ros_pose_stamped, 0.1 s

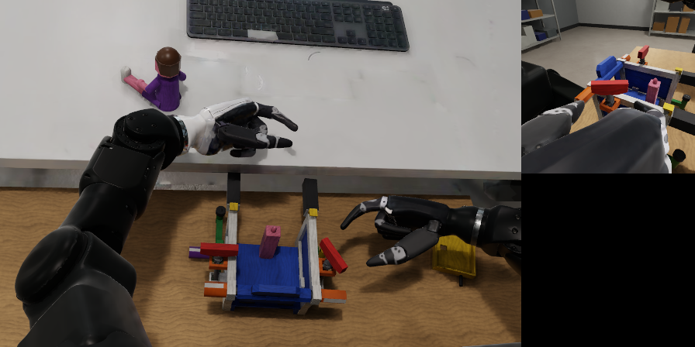R 396 -58 12, -48 84 -25, 87 49 -2, 57, tips -22 80 169, -24 152 176, -27 102 120, -46 104 116, -64 103 111. L 519 51 93, -27 -96 1, 92 -26 -30, 35, tips -6 88 165, -5 143 176, 7 99 121, 26 105 118, 44 109 116. Camera 8 192 713, 57 -13 -81, -2 -99 14
right_pose: {position: {x: 0.3961, y: -0.0584, z: 0.0119}, orientation: {x: -0.407, y: -0.678, z: -0.302, w: 0.532}}
right_gripper: {position: 0.0572}
right_thumb: {thumb_x: -0.0221, thumb_y: 0.0802, thumb_z: 0.1693}
right_index: {index_x: -0.0237, index_y: 0.1517, index_z: 0.1761}
right_middle: {middle_x: -0.0270, middle_y: 0.1019, middle_z: 0.1204}
right_ring: {ring_x: -0.0456, ring_y: 0.1041, ring_z: 0.1159}
right_little: {little_x: -0.0639, little_y: 0.1025, little_z: 0.1111}
left_pose: {position: {x: 0.5189, y: 0.0511, z: 0.0929}, orientation: {x: 0.488, y: 0.505, z: -0.627, w: 0.337}}
left_gripper: {position: 0.0353}
left_thumb: {thumb_x: -0.0058, thumb_y: 0.0881, thumb_z: 0.1651}
left_index: {index_x: -0.0050, index_y: 0.1431, index_z: 0.1759}
left_middle: {middle_x: 0.0066, middle_y: 0.0992, middle_z: 0.1214}
left_ring: {ring_x: 0.0257, ring_y: 0.1055, ring_z: 0.1181}
left_little: {little_x: 0.0443, little_y: 0.1086, little_z: 0.1156}

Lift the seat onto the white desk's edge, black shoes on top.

right_pose: {position: {x: 0.3974, y: -0.0589, z: 0.0156}, orientation: {x: -0.401, y: -0.679, z: -0.310, w: 0.532}}
right_gripper: {position: 0.0637}
right_thumb: {thumb_x: -0.0221, thumb_y: 0.0803, thumb_z: 0.1693}
right_index: {index_x: -0.0237, index_y: 0.1516, index_z: 0.1761}
left_pose: {position: {x: 0.5190, y: 0.0511, z: 0.0929}, orientation: {x: 0.489, y: 0.505, z: -0.627, w: 0.338}}
left_gripper: {position: 0.0407}
left_thumb: {thumb_x: -0.0057, thumb_y: 0.0888, thumb_z: 0.1650}
left_index: {index_x: -0.0050, index_y: 0.1422, index_z: 0.1757}
left_middle: {middle_x: 0.0066, middle_y: 0.0992, middle_z: 0.1215}
left_little: {little_x: 0.0443, little_y: 0.1086, little_z: 0.1157}
